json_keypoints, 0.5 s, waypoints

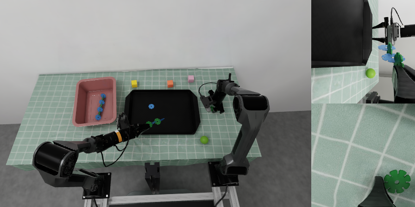R 355 -336 13, 1 0 -100, 97 24 0, 47. L 214 48 143, 39 -87 -30, 0 -33 95, 1. Camera -111 20 932, 49 -3 -87, -8 -100 -1
{"right": {"points": [354.5, -335.5, 133.5, 322.6, -344.2, 13.3, 388.0, -328.0, 13.7]}, "left": {"points": [167.4, 152.5, 179.4, 214.3, 44.6, 153.4, 214.2, 51.5, 133.3]}}

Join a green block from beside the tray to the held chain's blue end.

{"right": {"points": [352.0, -333.1, 141.5, 329.6, -339.2, 21.6, 373.2, -328.4, 21.4]}, "left": {"points": [167.3, 153.3, 178.8, 214.0, 45.5, 152.5, 214.0, 52.0, 133.5]}}
